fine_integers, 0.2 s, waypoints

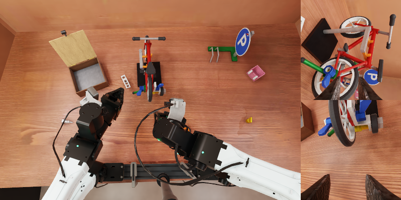R 209 -4 174, 67 33 -66, 3 -91 -42, 40. L 288 144 200, 86 -35 -37, 27 -31 91, 22. Camera 60 23 786, 32 2 -95, -1 -100 -2
20870,-350,17380,-25315,1755,-9901,3963,28800,14412,20020,18061,9896,8867,2194

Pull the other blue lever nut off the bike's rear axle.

22535,288,15880,-24859,125,-15487,3978,28694,14031,12686,16465,9061,4753,2154
